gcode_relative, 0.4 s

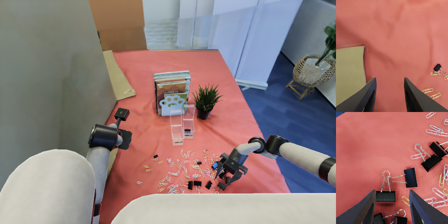R 323 -149 41, -49 48 -72, 68 73 2, 42. L 460 233 123, 53 -14 -84, -26 -97 0, 35. Base. Camera 65 61 684, 70 0 -71, 0 -100 0

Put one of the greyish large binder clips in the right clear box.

T1 G91 G1 X1.4 Y-7.7 Z-8.2 A-4.0 B-3.4 C-0.7 S42.4
T2 G91 G1 X0.0 Y0.0 Z0.0 A0.0 B0.0 C0.0 S34.3
